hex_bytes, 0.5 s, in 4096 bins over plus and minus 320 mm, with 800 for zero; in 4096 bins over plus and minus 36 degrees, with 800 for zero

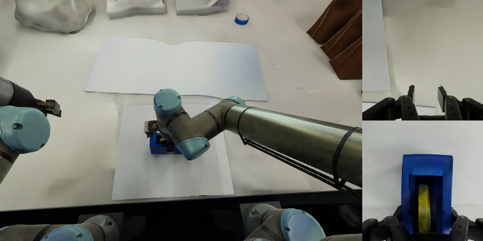R -24 683 251, 0 100 0, -4 0 100, 70. L -414 491 277, -1 97 26, -100 0 -6, 41. Camera 743, 2 89 46, 100 -3 0

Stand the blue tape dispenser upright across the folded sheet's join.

8008008008008008000008008008008008008008AC
